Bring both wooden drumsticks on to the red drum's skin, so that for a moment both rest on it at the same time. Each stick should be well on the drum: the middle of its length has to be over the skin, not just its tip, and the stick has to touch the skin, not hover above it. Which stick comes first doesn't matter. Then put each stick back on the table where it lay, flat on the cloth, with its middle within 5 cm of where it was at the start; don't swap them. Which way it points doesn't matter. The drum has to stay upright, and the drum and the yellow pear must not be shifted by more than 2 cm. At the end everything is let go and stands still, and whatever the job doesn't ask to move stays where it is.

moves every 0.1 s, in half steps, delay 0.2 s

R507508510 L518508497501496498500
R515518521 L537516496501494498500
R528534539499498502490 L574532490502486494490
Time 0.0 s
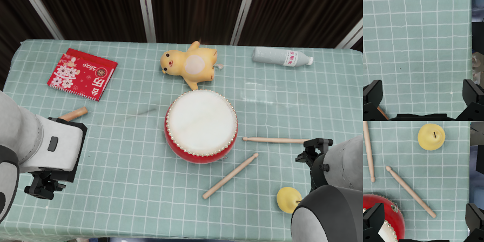C570 R562634263499600503490503401085e552551144 L439635274498600501488501401085e428552156

R542550556499498504490 L604550486502480494490
R557564570496496505486 L631568479500470492486
R566574583496496507493 L645578475501466490493
R570578591496496507487 L649584474501460488487
R570580595494494507492 L651586475502458486492
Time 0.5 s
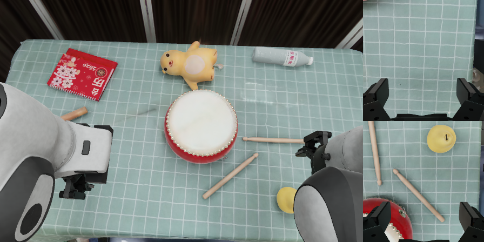C570 R568641271497600504490504401067e554547154 L457641273503600503500503400068e428551157

R568580597494494507487 L648586476500454485487
R564580597495494509493 L648584478500454485492
R564580597497494510487 L648584478500454485487
R564582597497494510492 L650584478500454485492
R562584595498496508494 L650588478498454485494
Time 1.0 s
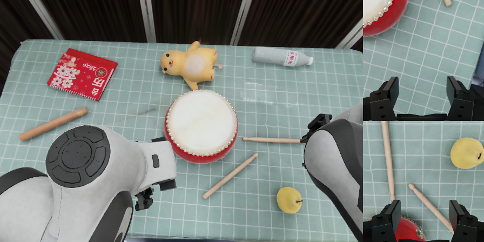C570 R580654287493600503492502400049e558544179 L486653269511599508526505403049e431548164

R560588594498496508500 L650592478498454487500
R557594591498496508500 L651598483496458486500
R554600588498494508500 L654602486496460484500
R542598570498494506500 L628602495494466486500
R530594554499496504500 L603604505493472490500
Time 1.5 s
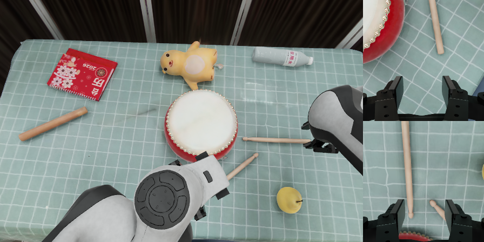C570 R589667300488599502493501400043e562546200 L509666265516598515548505412043e439545177

R517572536 L567584513492482491500
R506548523 L544564515492488491500
R502524515 L528540510491492493500
R499508510 L517522505493496494500
R497502510 L515510500495498496500
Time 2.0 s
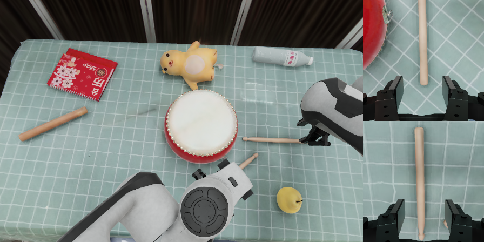C570 R593682307487599500495499400043e564552216 L523681265518597516559503419043e447545200

R498502508 L511506499
R496502505 L509506498
R496504505 L506506500
R497504503 L504506499
R499504502 L502506501
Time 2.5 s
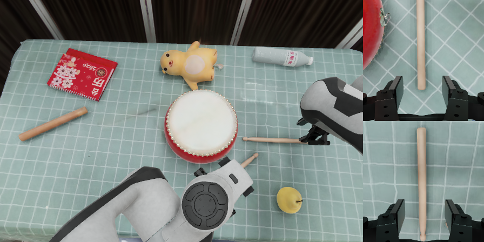C570 R593682308486599500495500400043e564553217 L525681265519597515560501420043e447545204

R502504501 L502504501
hold
hold
hold
hold
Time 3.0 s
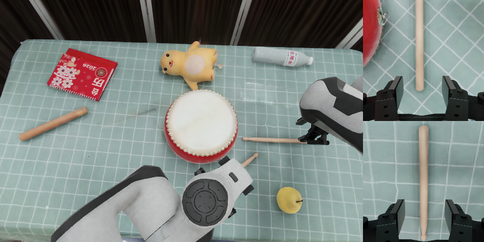C570 R593682308486599501496500400043e564553217 L525682265519597514560499420043e447546206

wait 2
R495518503 L501518504
R491536504 L504538509
R484578504 L512568516
R487572501 L510572515
R484598498 L520602518492498498500
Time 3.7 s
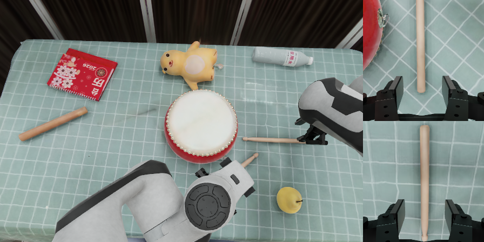C570 R592685309486599502495501400043e565554220 L525684266518597517559503419043e448547211

R487592496 L525602515494498498500
R487588496 L527600514
R490572497 L528584512
R492556498 L525566515
R496540501 L522546517
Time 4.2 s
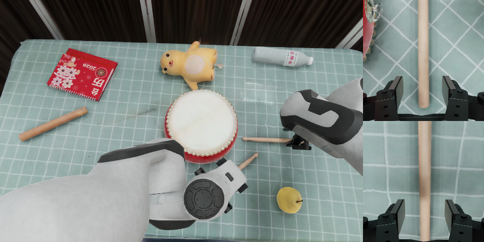C570 R589701309486599501495500400043e565559228 L527699268520597515560500420043e452554227

R497530503 L518534518
R499520504 L514524517
R499516504 L512518516
R501512504 L511514513
R501510504 L509510511
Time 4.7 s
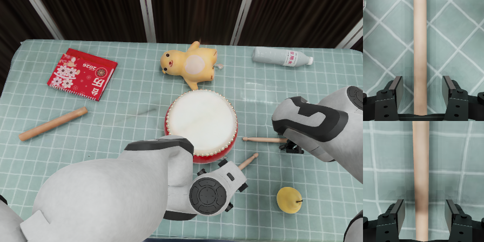C570 R588708308486599501495500400043e566563232 L529708269519597514560499420043e460560233

R501506504 L509506511
R501504504 L507502510
L507500510
L507498510
L507498510
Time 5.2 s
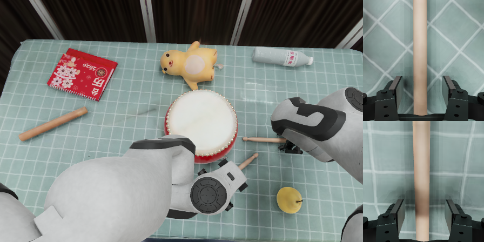C570 R588710308486599501495500400043e566564233 L529709269519597514560499420043e461561234

L506498508
L505500504
hold
hold
hold
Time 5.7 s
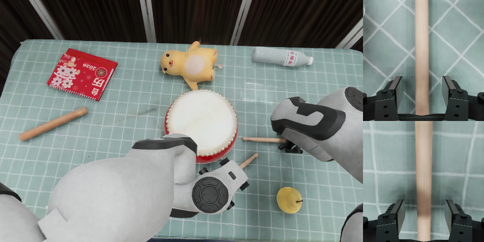C570 R588710309486599501495500400043e566564233 L530709270519597515560500420043e462561233

hold
hold
hold
R500500500500500500460 L500500500500500500460
R500500500500500500460 L500500500500500500460
R500500500500500500461 L500500500500500500461
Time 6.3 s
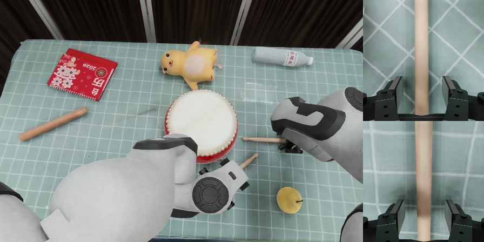C570 R588710309486599501495500400039e566564233 L530709270519597515560500420039e463561233

R500500500500500500470 L500500500500500500470
R499500498498500499480 L500500500500500500478
R499500498498500499485 L498500499500500500485
R499500498498500499485 L498500499500500500485
R499500498498500499485 L500500500500500500485
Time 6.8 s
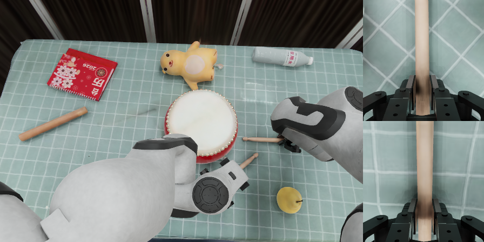C570 R588710309486599501495500400015e566564233 L530709270519597515560500420015e462561233

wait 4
R501480496 L498482499
R503460497 L495464496
R505420497 L491430495500502500490
R509382496 L485398494499506502490
R506358495 L468380495501512504490
R502346492 L452376494504520507490
R497370489 L440400493505520510490
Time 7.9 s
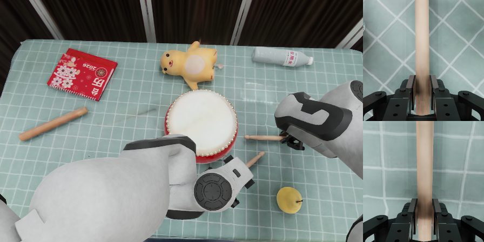C570 R589700310486599500496499400015e565561229 L535699270524596513560496420015e456557231

R496396486 L436426490504520514490
R496438484 L442462485502514513490
R497468482 L451486482501510513490
R499486481 L457500482501508513490
R499490481 L464508481499506512490
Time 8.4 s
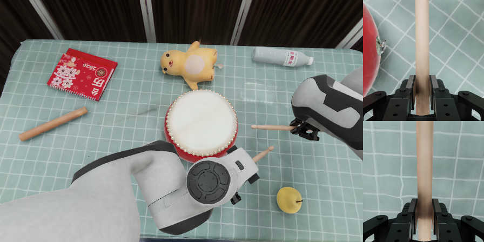C570 R589683311486599501496500400015e564554219 L532684272525596513553498415015e446550221

R501490484 L467508484499504510490
R499488487 L468506487499504510490
R498486491 L472502490500504508490
R498488493 L479500494500502506490
R499492496 L488498497
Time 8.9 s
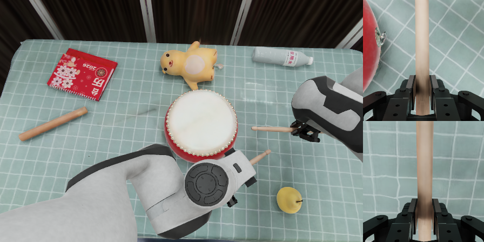C570 R589683309486599500496499400015e564553218 L528685270522597512552499414015e446549219

L496498499
hold
R499504502 L504500501
R501504502 L504500501
R501504504 L504502501
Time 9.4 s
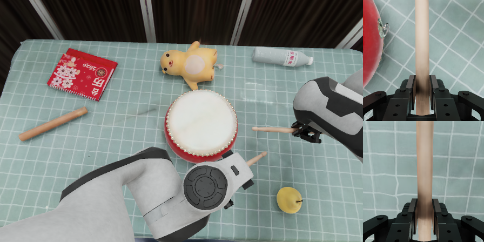C570 R589682308486599500495500400015e563552217 L526685270520597513551500414015e446548216

R501504504 L504502501
R501504504 L504502501
R501504504 L504502501
R501504504 L504502501
R501504504 L504502501
R501504504 L504502501
R501504504 L504502501
R501504504 L504502501
R501502504 L504502501
R501502504 L504500501
R501500504 L503500503
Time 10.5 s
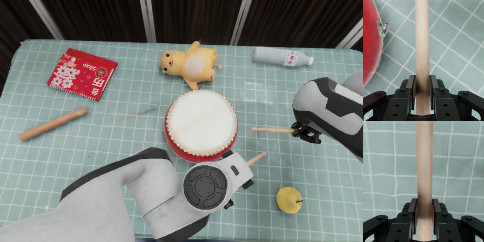C570 R589682308486599500495499400015e563552217 L526685269520597512551500414015e446548216

R501500504 L503498503
hold
hold
hold
hold
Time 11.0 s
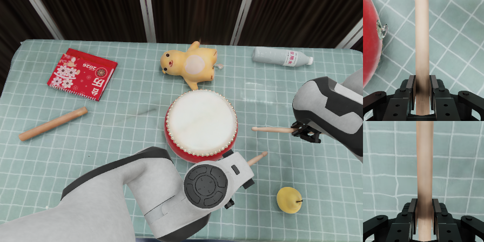C570 R589682309486599500495499400015e563552217 L527685270521597512552500414015e446548216

hold
R493480502 L493484504500506500490
R488460505 L488466507500512500490
R460432509 L476446518502516501490
R462436504 L470444518505516504490
R441418504 L454428529509522507490
R410424508 L437424544508530509490
R382428512 L425416564509536507490
